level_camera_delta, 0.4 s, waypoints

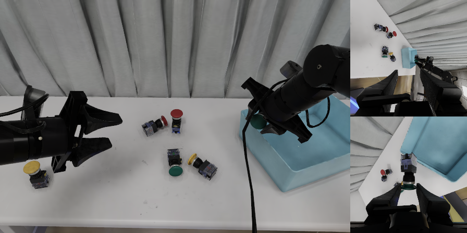R 185 376 405, -19 88 43, 69 43 -58, 37. L -116 307 307, 74 41 54, 43 -90 9, 52. Camera 569, 0 67 75, 100 0 0

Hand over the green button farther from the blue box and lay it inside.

R616520565487555471463 L498505502499499501501
